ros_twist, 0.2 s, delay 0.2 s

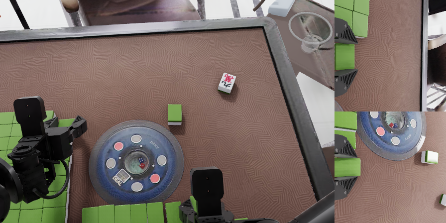R 318 -53 39, 50 1 -86, 2 -100 -1, 35. L 545 253 39, 71 1 -70, 2 -100 0, 49. Camera 161 28 752, 49 -3 -87, -7 -100 0

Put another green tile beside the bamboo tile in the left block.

right_twist: {linear: {x: 0.001, y: -0.005, z: -0.003}, angular: {x: 0.03, y: 0.00, z: -0.02}}
right_gripper: {position: 0.050}
left_twist: {linear: {x: 0.000, y: -0.005, z: -0.001}, angular: {x: 0.02, y: -0.01, z: 0.00}}
left_gripper: {position: 0.064}
